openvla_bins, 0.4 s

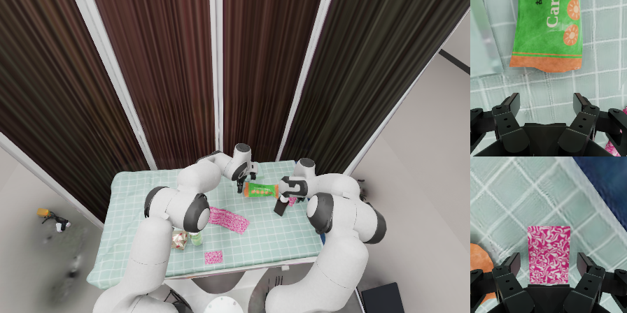R 327 237 1295, -3 64 77, 82 46 -35, 72. L 25 171 1293, -4 65 76, -2 76 -65, 68. Camera 1161, 2 -64 -77

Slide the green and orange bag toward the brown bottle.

128 117 114 128 128 128 215 126 109 105 128 128 128 207
